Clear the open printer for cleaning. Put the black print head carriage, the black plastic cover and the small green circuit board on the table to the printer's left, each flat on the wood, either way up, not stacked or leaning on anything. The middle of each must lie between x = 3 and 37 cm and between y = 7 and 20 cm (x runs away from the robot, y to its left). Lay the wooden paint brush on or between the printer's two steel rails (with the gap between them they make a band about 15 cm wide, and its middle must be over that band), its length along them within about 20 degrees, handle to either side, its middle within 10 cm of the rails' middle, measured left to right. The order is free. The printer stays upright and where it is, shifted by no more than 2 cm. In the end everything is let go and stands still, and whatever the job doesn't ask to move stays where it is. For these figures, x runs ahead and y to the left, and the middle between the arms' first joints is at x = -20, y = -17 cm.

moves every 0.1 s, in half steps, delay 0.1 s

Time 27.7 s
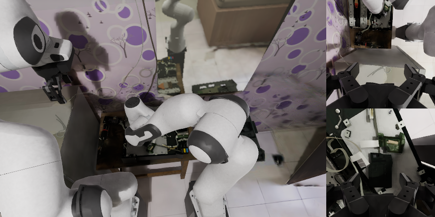C555 R463753373502600499457500410074e535620315 L410631357500600499509499400085e437624261

R507494495503508505500
R507496495
R503498498
R502498499
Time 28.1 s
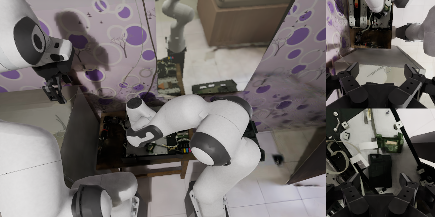C555 R463753373500600500454500411074e536620314 L410631357500600499509499400085e437624261

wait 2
R497502502
R497502502
R497502502
R497502502
R497502502
R497502502
R497502502
R497502502
R497502502
R497502502
R497502502
hold
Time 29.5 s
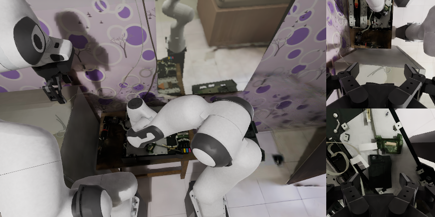C555 R464752373500600500453500412074e537620313 L410631357500600499509499400085e437624261

hold
hold
hold
hold
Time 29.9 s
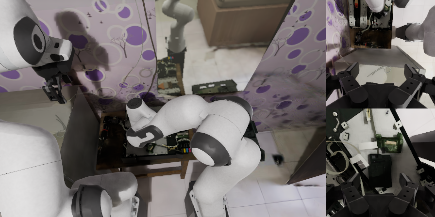C555 R463753373500600500453500412074e536620314 L410631357500600499509499400085e437624261

hold
R497516502500496500500
R491532504500492500500
R491546504500490500500
R493554505499490498500
R498552504500492497500
R502544503500494497500
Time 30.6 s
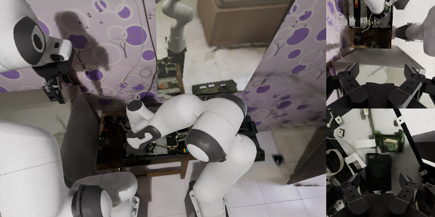C555 R462758373499600500455499411074e533621317 L410631357500600499509499400085e437624261

R503528505502494499500
R503514505502494499500
R503504508504494499500
R503498508504494499500
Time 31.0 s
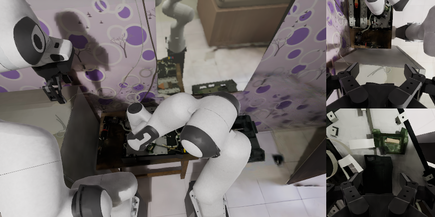C555 R462763372500600499455499411074e530622320 L410631357500600499509499400085e437624261

R503498508504494499460
R503498505502496499460
R505498504502496499460
R504498502502498499460
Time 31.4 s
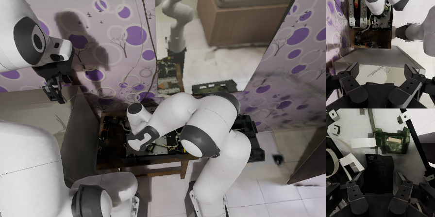C555 R462763373500600500457500410058e530622320 L410631357500600499509499400085e437624261

R503498500500498500460
R503498500500500500460
R503498500500500500460
hold
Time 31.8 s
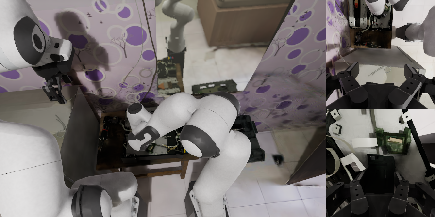C555 R462763373500600500458500409053e530622320 L410631357500600499509499400085e437624261

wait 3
R507476495
R510452493500498500490
R498420487500492500490
R486396480499484498490
R441396465497478500490
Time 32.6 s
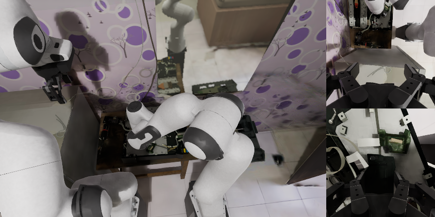C555 R462758374500600501460501408053e532621317 L410631357500600499509499400085e437624261

R399404451497474500490
R359438435496470501490
R336470430494468499490
R327506431493468497490
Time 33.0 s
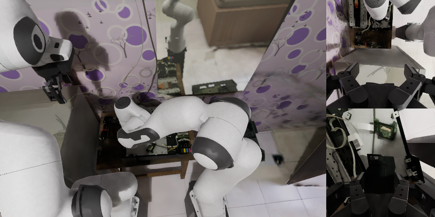C555 R449743369499600503473503404053e534620313 L410631357500600499509499400085e437624261

R325530440492468496490
R341572451494468495490
R356606459494470495490
R394640472495472493490
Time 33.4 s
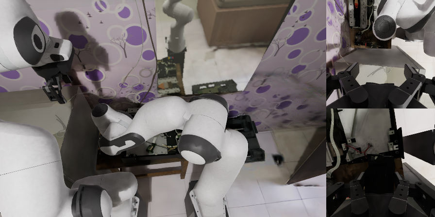C555 R427745359498600502491502400053e523624318 L410631357500600499509499400085e437624261

R423660481495472496490
R451652490496476498490
R468634496497478500490
R477602499500486500490
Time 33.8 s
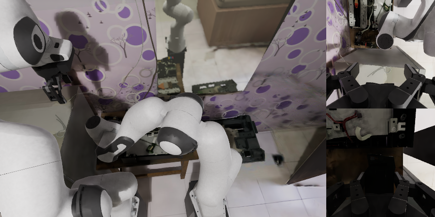C555 R418765356500600500505500400053e509633328 L410631357500600499509499400085e437624261

R480576499500492500490
R483552497
R485540496
R487532495
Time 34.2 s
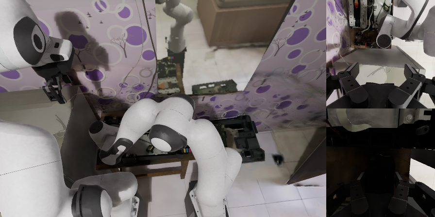C555 R417777357501600500509500400053e503639332 L410631357500600499509499400085e437624261

R489528495
R488522494
R488516494
R488512494
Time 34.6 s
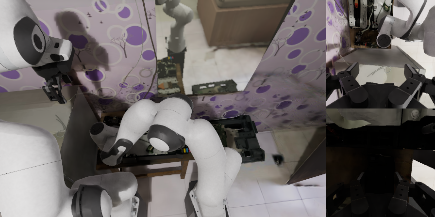C555 R417779357500600500510500400053e502640333 L410631357500600499509499400085e437624261

R488512496
R488510496
R488510496
R489510495
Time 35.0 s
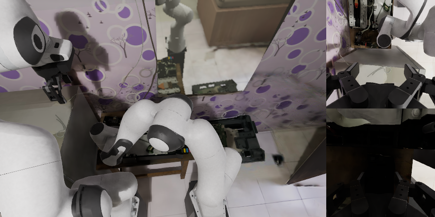C555 R417779357500600500510500401053e501641333 L410631357500600499509499400085e437624261

R492508496
R496506498
hold
hold
